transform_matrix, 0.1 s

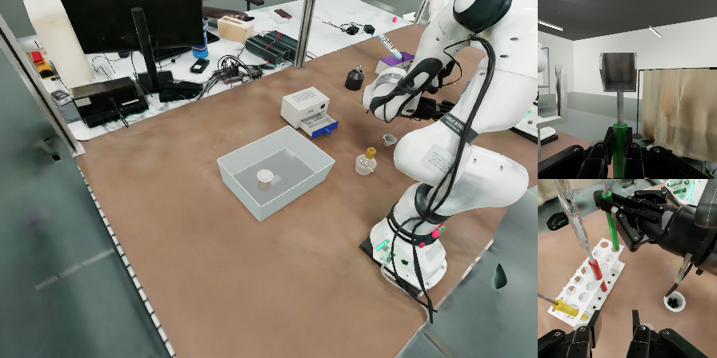R 292 -19 229, -53 32 -79, 52 85 0, 37. L 112 72 232, -86 -50 8, -50 87 3, 16. Camera -57 1133 788, 48 -45 -76, -62 -78 7
right matrix: -0.671 0.523 -0.526 0.292 0.412 0.852 0.322 -0.019 0.616 -0.001 -0.787 0.229; gripper: 0.037
left matrix: 0.081 -0.496 -0.864 0.112 0.017 0.868 -0.497 0.072 0.997 0.026 0.079 0.232; gripper: 0.016

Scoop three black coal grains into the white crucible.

left matrix: 0.084 -0.495 -0.865 0.117 0.047 0.869 -0.493 0.070 0.995 0.001 0.096 0.224; gripper: 0.000
